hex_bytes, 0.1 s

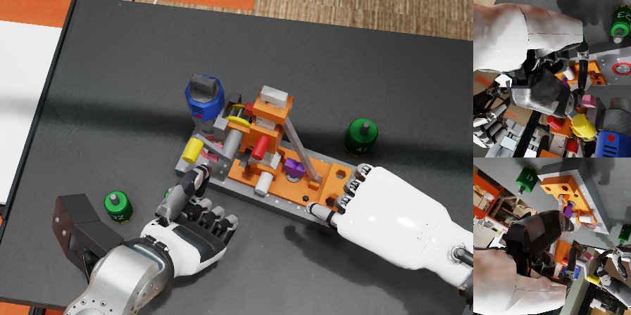R 97 635 208, -51 76 40, -74 -62 25, 29, tips 11 83 183, 0 126 183, -11 82 116, -28 85 117, -46 87 119. L -33 651 275, 41 6 91, 2 -100 6, 0, tips 6 -94 178, -4 -112 174, -16 -84 118, -33 -83 117, -51 -87 118. Camera 765, 0 91 41, 100 0 0

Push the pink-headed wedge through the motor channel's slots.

800800800800800800A248008008008008008008008008008008008008008008008008008007AE8117E6AF07FF8248127FE7C981E800800800800800800800800800
